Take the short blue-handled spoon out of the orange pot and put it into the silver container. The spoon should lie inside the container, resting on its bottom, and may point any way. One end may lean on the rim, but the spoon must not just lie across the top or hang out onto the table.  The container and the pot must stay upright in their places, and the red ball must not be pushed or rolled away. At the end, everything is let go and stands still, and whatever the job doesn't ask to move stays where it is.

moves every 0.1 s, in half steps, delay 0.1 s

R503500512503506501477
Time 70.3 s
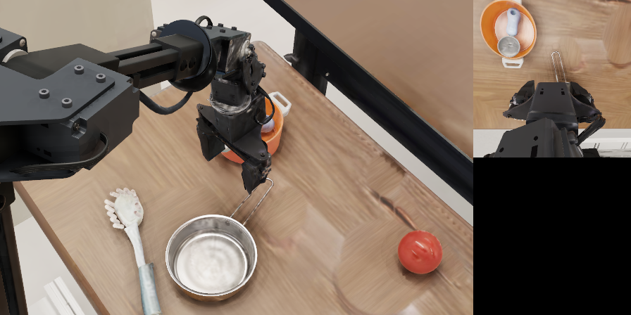C555 R499637344504600494432507573056

R505496524503512501477
R512498551504518500488
R513504575506522504500
R513506585506522504500
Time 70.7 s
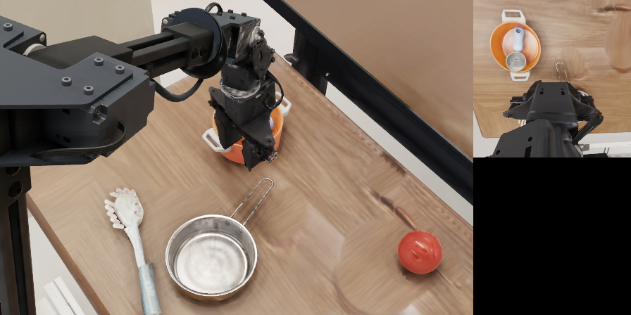C555 R502637353504600498441504581034

R512508588504522505500
R507510571504518505500
R502516553503514503500
R500518528501510502500
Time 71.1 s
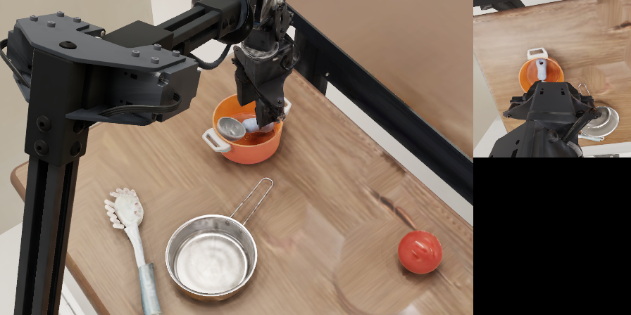C555 R505639367502600501452500588034

R498520516
R495510509
R496500506
R495494504
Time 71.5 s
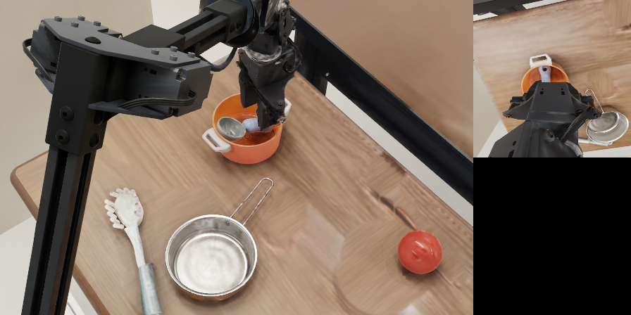C555 R506643369501600500454500589034

R495494504
R495494504
R495494504
R495494504
R499496503
hold
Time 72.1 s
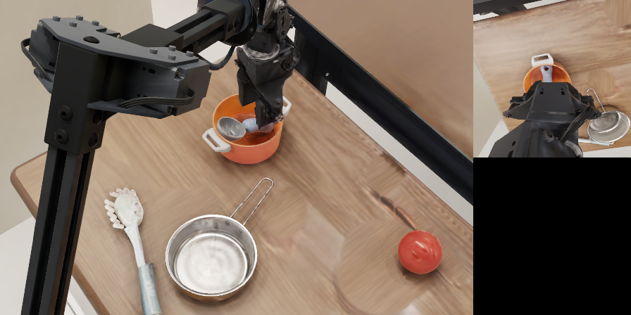C555 R505643369501600500454500589034

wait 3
R496510502500496500500
R493522503500492500500
R492532501500490500500
R494542500498490501500
R496542495496494502500
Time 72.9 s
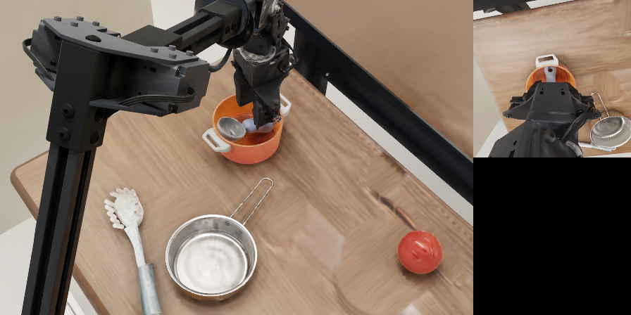C555 R504645370501600502451499587034

R498540496
R498528496
R498520496
R498514496500496500466
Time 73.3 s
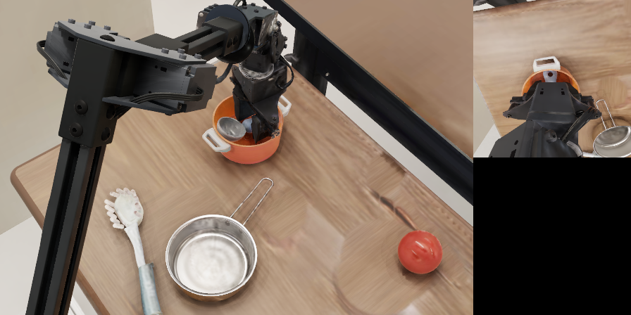C555 R504651370501600501451499587034

R499510498500498500466
R498508496498498501482
R498508496498498501482
R498508496497498499482
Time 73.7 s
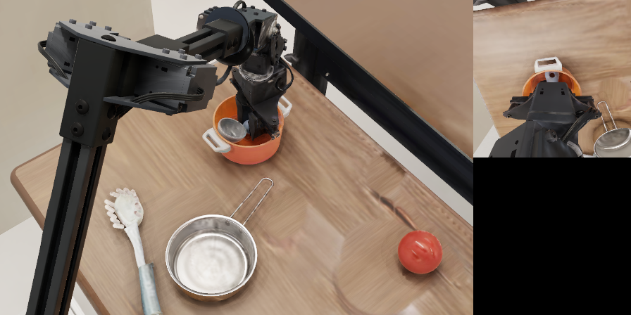C555 R504652371501600501450499587019

R498506496
R500504496
R498506496
R499504498
R499504498
hold
R502496506
R505490513
R507478517
R508468514
R506442509
R504418505
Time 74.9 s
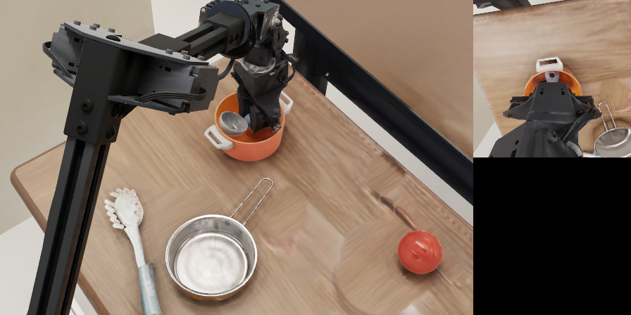C555 R504650372499600498449502586019

R496420458
R487424415506500498490
R482452380
R485476372506504498490
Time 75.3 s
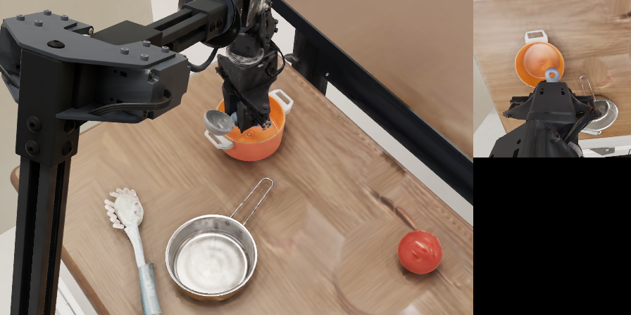C555 R500639360499600497447502585019

R485488368504506498490
R484490370
R488502395
R491516419506504498490
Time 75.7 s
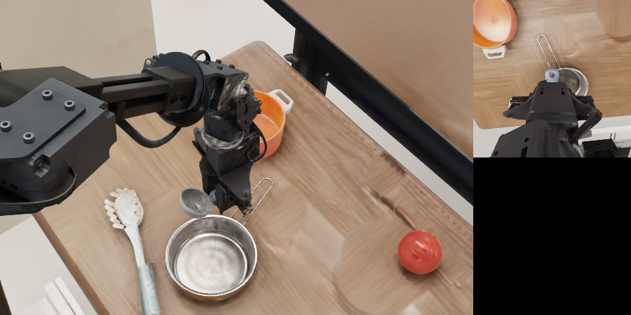C555 R495639331499600498447501585019

R497522456
R503522481
R506510498
R506500498
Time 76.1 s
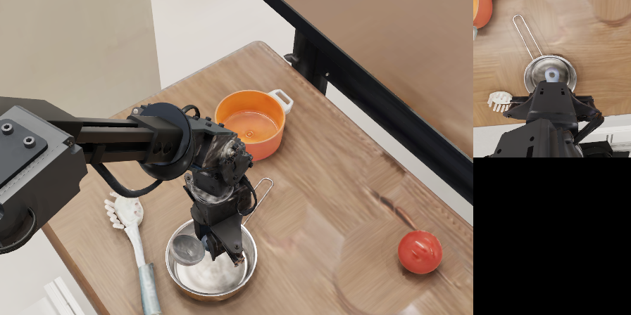C555 R494643326500600500447500585019

R507494501
R507494501
R508494503
R508494503
R504496500
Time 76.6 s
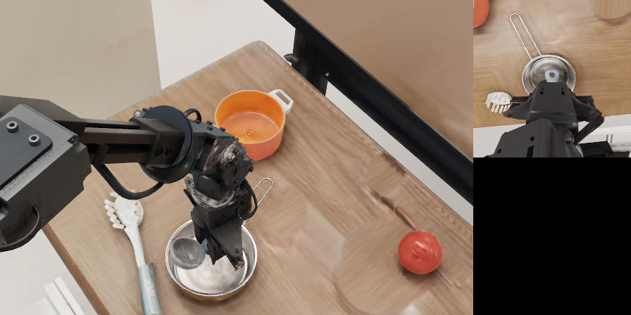C555 R494644325500600500448500585019

R503496501
hold
hold
R501510502
R502522504
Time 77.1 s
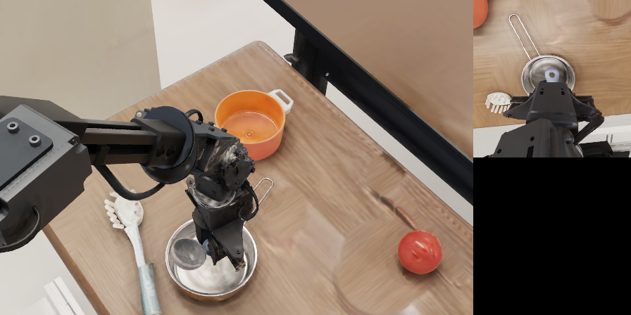C555 R494644325500600500448500585019

R502530504
R500536500
R500530500
R497524499
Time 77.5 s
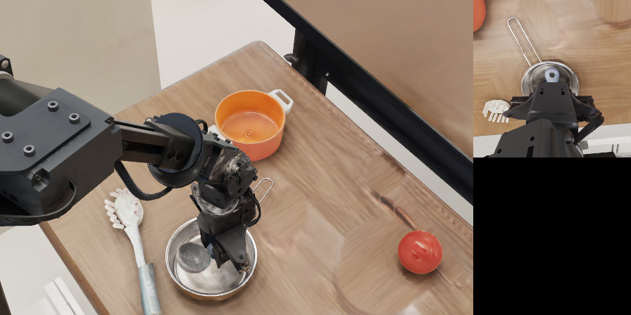C555 R495649327501600502448499586019

R497514497498500501517
R497506497498500501517
R499502498500500500513
hold
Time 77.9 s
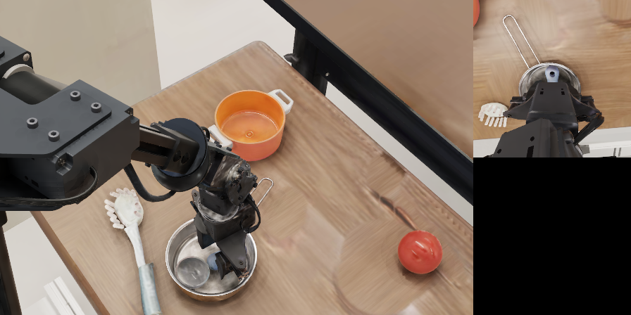C555 R495651326500600501448499586034

hold
R497502499
hold
R500488500500498500506
R500476500500498500507
R500452500500500500519
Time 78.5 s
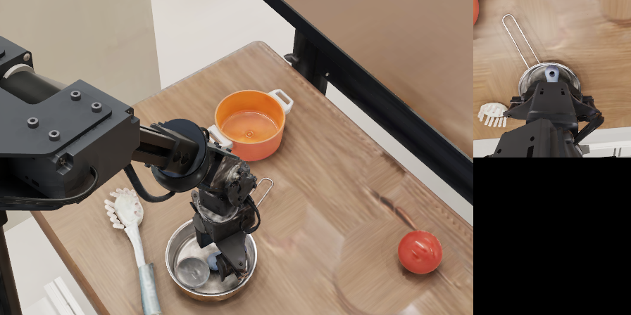C555 R495651326500600501448499586040

R501432502500500500516
R502426506501500497508
R505430507
R502448506
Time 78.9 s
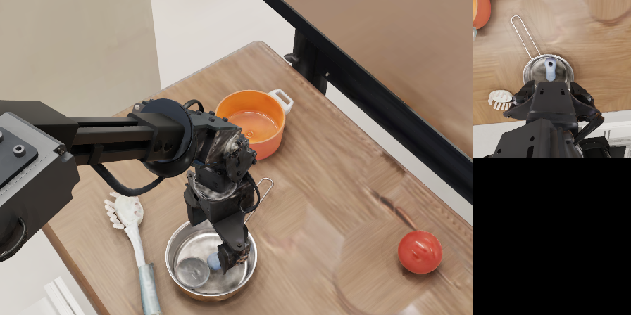C555 R494640325499600499448501585055

R502464504
R501480502
R501490502
R499494503
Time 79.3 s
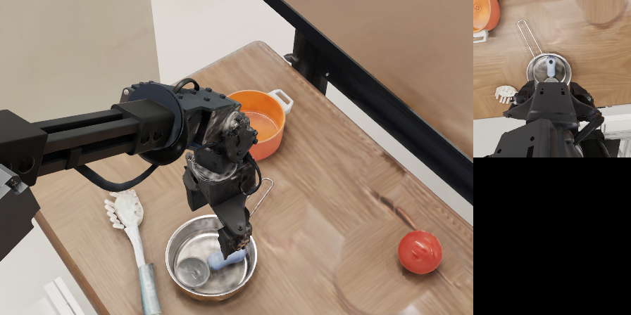C555 R494634326500600500448501585055

R501494502
hold
hold
hold
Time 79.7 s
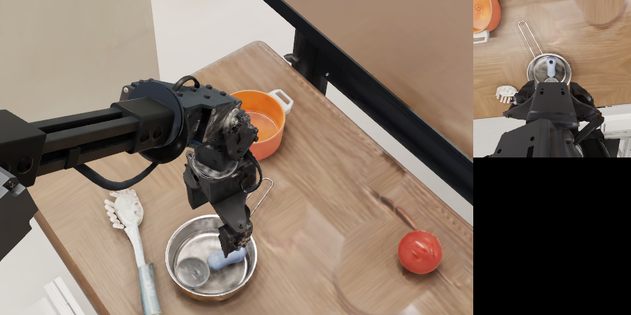C555 R495634326501600500448501585055

hold
hold
hold
hold
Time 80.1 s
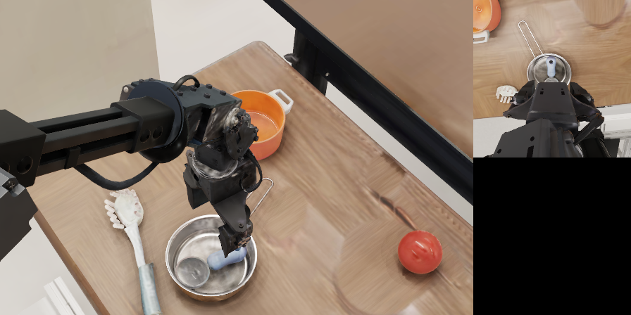C555 R495634326500600500448501585055

hold
hold
hold
hold
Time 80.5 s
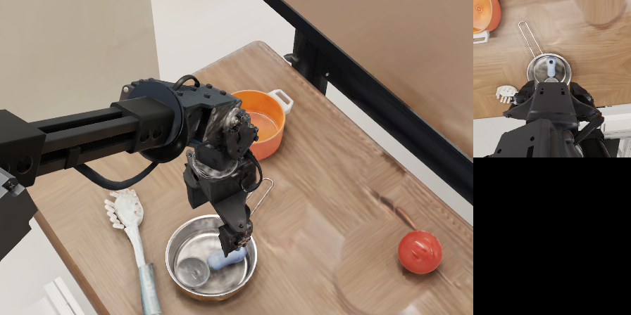C555 R495634326501600500448501585055

hold
hold
hold
hold
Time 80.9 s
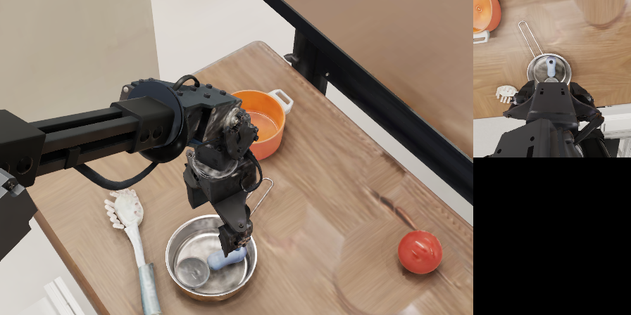C555 R495634326501600500448501585055

done
